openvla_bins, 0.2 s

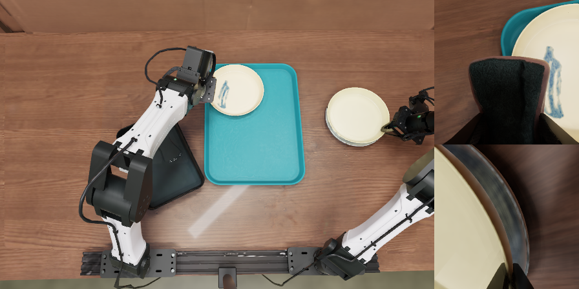R 503 -45 908, -33 10 94, 79 57 22, 4. L -44 -171 879, 14 -25 96, 98 20 -9, 36. Camera 900, -1 -31 -95

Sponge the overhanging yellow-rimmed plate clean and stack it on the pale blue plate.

128 128 128 128 128 128 0 128 128 128 128 128 128 0
